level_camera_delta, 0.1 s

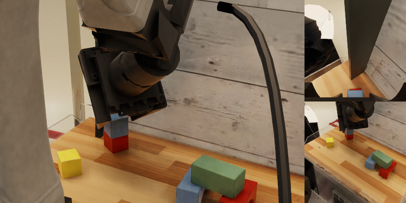R -52 338 657, -36 58 73, 89 -1 45, 51. Camera 390, 0 42 91, 100 0 0

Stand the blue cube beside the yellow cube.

R499503500499500500499
